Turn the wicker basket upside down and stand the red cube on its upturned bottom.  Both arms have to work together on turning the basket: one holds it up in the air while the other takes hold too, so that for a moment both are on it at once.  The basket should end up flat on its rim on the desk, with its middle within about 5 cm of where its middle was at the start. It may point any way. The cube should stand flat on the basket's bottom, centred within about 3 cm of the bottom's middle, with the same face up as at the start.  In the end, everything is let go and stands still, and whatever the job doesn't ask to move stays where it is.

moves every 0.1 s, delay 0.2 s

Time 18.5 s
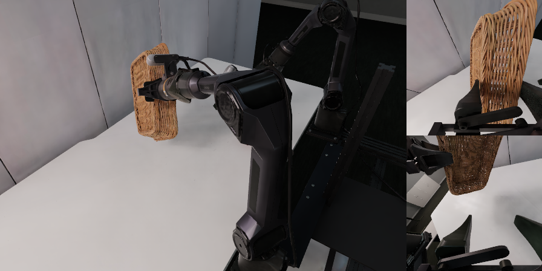C540 R509644447421550465495552585089 L462615433463556574593522531075

R521513499512499496500 L492513505491504529490
R521513500511499496500 L492514505490504529490
R521513500511499496500 L493516505490504528490
R522513500511499496500 L494518505489505528490
R522513500511499496500 L495520504489505528490
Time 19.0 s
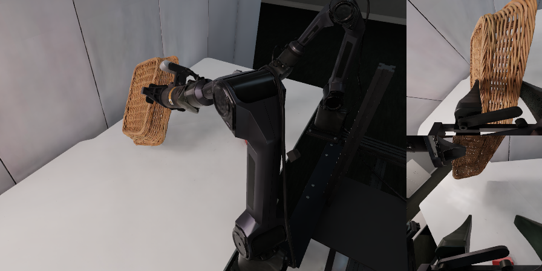C540 R518648446424558471494538592089 L461623434450552570582553519075

R522512500511499495500 L497523504489506527490
R522512501511498495500 L498525503488506527490
R523512502511498495500 L500528502487507526490
R524513502511498495500 L501530501487507526490
R523512502511498495500 L502533500487507525490
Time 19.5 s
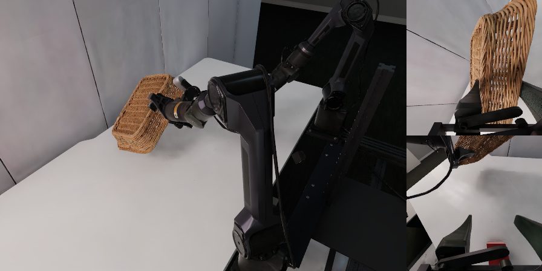C540 R527652446428565478491524597089 L461637434441549565564577500075

R522511502510498495500 L503533499487507524490
R517509502508499496500 L503522499491506519490
R515508502506499496500 L503518499493506516490
R513508502505500496500 L503514499494506514490
R512507502504500496500 L503514500495505513490
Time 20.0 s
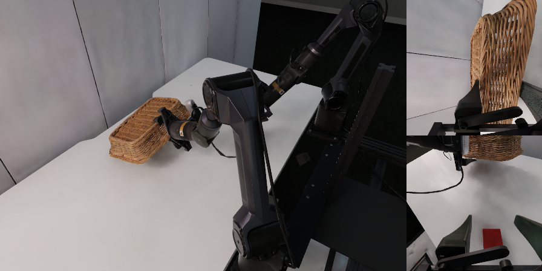C540 R533654447431570483489513599089 L462650432436547561547586482075

R511507502504500497500 L504512500495505512490
R510506502503500497500 L504508501497505510490
R508506502503500497500 L504503502498504509490
R509506502503500497500 L503501503500504507490
R510507501504499497500 L502501504501503506490
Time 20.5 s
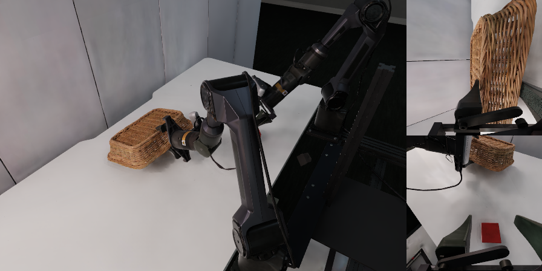C540 R536656447432572485488508599089 L463657430434547559539588473075

R512507502504499497500 L501502504502503505490
R512507502504499497500 L502502504503502505490
R512507502504500496500 L502501505503502504490
R509506501503500497500 L502499505503502504490
R507505502501501497500 L502498505503503504490
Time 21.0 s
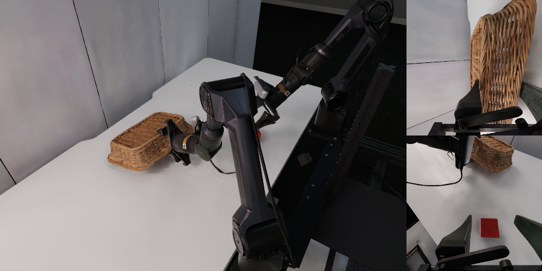C540 R540657447434574488485503599089 L463660429434546559537589472074

R505504501 L502497505502503504490
R504504501 L502496505502503503490
R504504501 L502496504502503503490
R504504502 L502496504502503503490
R503503501 L501496503502502503490
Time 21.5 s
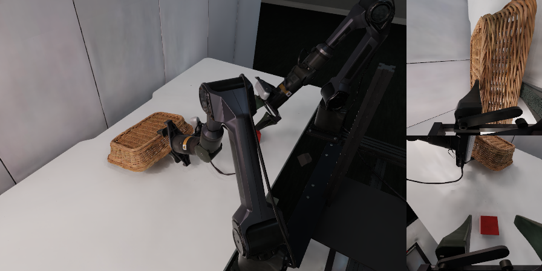C540 R540657447435575488485502599089 L463661430434546559536589472074

R502502501 L500497501
L500497500
hold
hold
hold
